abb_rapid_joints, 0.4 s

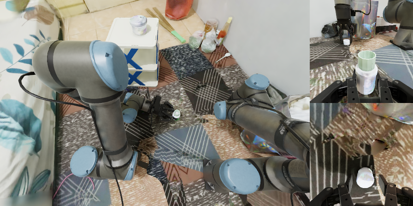R joints -82 -88 -143 -38 91 118, 352 -382 27, 0 0 -100, -94 34 0, 60. L joints -90 -118 -144 -34 20 118, 302 -82 33, -17 -94 -29, -98 17 0, 38. Camera -20 -12 790, 47 8 -88, 9 -100 -4
T_ROB_R: MoveAbsJ [-81.8,-88.1,-142.9,-37.6,90.8,118.3], vmax, fine, tool0;
T_ROB_R: g_MoveTo 60.4;
T_ROB_L: MoveAbsJ [-89.7,-118.4,-144.1,-33.8,20.4,117.8], vmax, fine, tool0;
T_ROB_L: g_MoveTo 38.3;

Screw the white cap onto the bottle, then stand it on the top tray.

T_ROB_R: MoveAbsJ [-81.8,-89.1,-143.3,-36.1,90.8,118.2], vmax, fine, tool0;
T_ROB_R: g_MoveTo 5.0;
T_ROB_L: g_MoveTo 0.0;
